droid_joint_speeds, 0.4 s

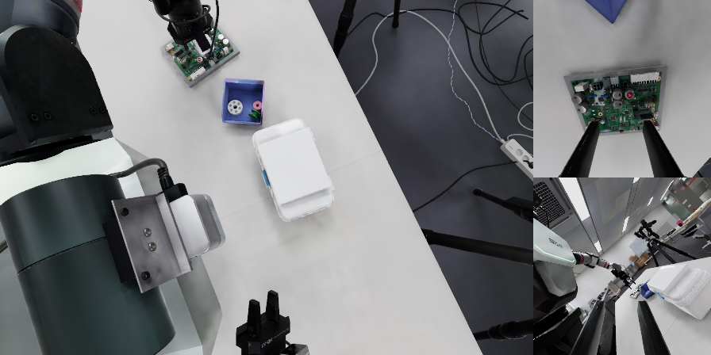R joints 16 -47 27 -90 14 -77 -19, 115 -157 261, 40 88 25, 70 -11 -71, 42. L joints -51 82 -98 -67 -47 -27 22, 209 550 87, -1 -1 -100, -99 -14 1, 58. Camera 182 -23 918, 6 14 -99, 91 -40 0

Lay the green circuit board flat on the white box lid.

[0.00, 0.00, 0.00, 0.00, 0.00, 0.00, 0.00, 0.51, -0.06, -0.07, -0.10, 0.07, 0.07, 0.03, 0.04, 0.33]
